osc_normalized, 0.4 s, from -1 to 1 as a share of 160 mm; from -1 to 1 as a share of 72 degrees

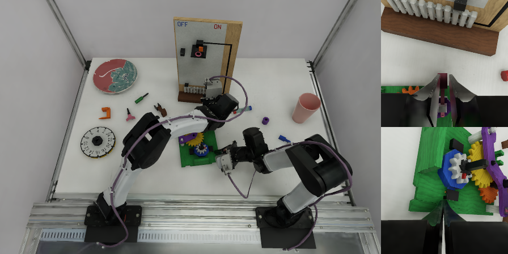R 245 -75 27, 14 86 -49, 75 23 62, 2. L 427 -44 70, 85 10 -52, 12 -99 -1, 14. Camera -169 18 962, 49 2 -87, 1 -100 -1

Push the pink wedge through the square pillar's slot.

[0.000, 0.000, 0.000, 0.000, 0.000, 0.000, 0.93, -0.035, -0.007, -0.019, 0.004, 0.011, -0.008, 1.00]
